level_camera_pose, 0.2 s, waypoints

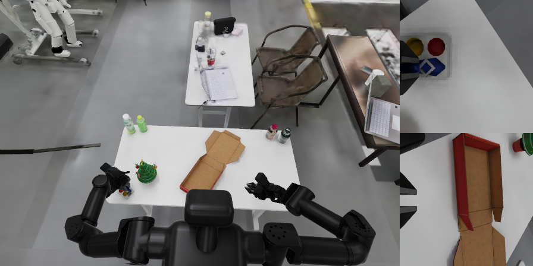R 288 1219 436, -56 71 43, 60 0 80, 15. L -422 1329 473, 1 100 0, 57 -1 82, 12. Camera 1376, 1 84 55, 100 -1 0
R572805359444571543560500580015 L394832368501600500557499582012

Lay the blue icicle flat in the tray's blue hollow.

R572805359444571543560500580016 L394836368500600500557500582001
